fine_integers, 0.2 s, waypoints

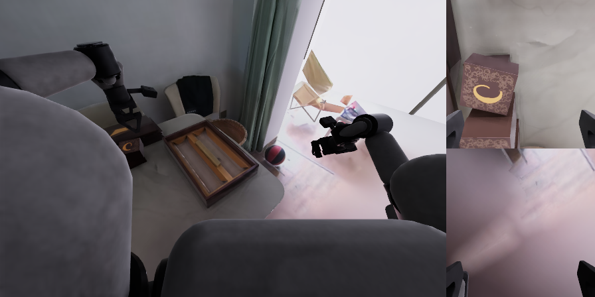R 491 -358 89, 45 -16 -88, 7 -97 22, 89. L 496 380 225, 2 1 -100, -81 -59 -2, 89. Base. Camera 61 62 543, 70 0 -72, 0 -100 0
49097,-35769,8866,28622,1761,6732,8911,49566,38023,22469,-27846,14189,-216,8921,0,0,0

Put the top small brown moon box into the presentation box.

49098,-35759,8862,28626,1771,6741,8910,50038,39714,20935,-26768,15131,-802,8921,0,0,-10
